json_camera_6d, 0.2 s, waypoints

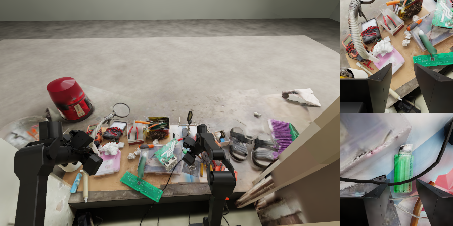R 124 250 929, -29 51 81, 58 -58 57, 40. L -317 163 618, 19 20 96, 85 47 -26, 33. Camera 858, 0 -70 -72
{"right": {"position": [0.124, 0.250, 0.929], "rotation": [-0.760, -0.636, 0.129, 0.583, -0.581, 0.569], "gripper": 0.040}, "left": {"position": [-0.317, 0.163, 0.618], "rotation": [0.500, -0.862, 0.079, 0.846, 0.467, -0.259], "gripper": 0.033}}

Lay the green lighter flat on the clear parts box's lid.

{"right": {"position": [0.125, 0.250, 0.929], "rotation": [-0.758, -0.640, 0.129, 0.586, -0.580, 0.566], "gripper": 0.040}, "left": {"position": [-0.317, 0.163, 0.619], "rotation": [0.509, -0.857, 0.081, 0.839, 0.474, -0.266], "gripper": 0.034}}
